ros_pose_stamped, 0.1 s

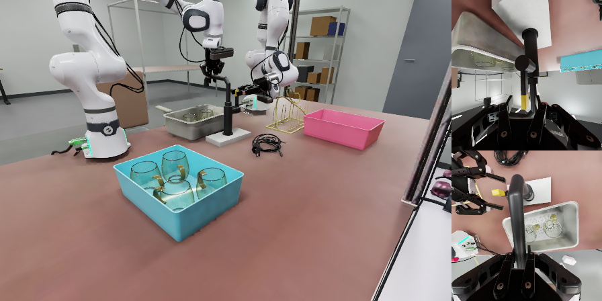R 70 7 278, -22 14 -97, -14 -98 -11, 28. L 203 47 226, -40 -89 -22, 91 -42 3, 54. Camera 990 -823 429, -64 65 -40, 71 70 1
right_pose: {position: {x: 0.0701, y: 0.0074, z: 0.2778}, orientation: {x: -0.989, y: 0.065, z: 0.114, w: 0.062}}
right_gripper: {position: 0.0276}
left_pose: {position: {x: 0.2033, y: 0.0466, z: 0.2258}, orientation: {x: 0.664, y: 0.413, z: -0.519, w: 0.344}}
left_gripper: {position: 0.0540}

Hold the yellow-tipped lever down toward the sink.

right_pose: {position: {x: 0.0696, y: 0.0089, z: 0.2791}, orientation: {x: -0.989, y: 0.065, z: 0.116, w: 0.062}}
right_gripper: {position: 0.0279}
left_pose: {position: {x: 0.2034, y: 0.0470, z: 0.2259}, orientation: {x: 0.664, y: 0.413, z: -0.519, w: 0.345}}
left_gripper: {position: 0.0543}
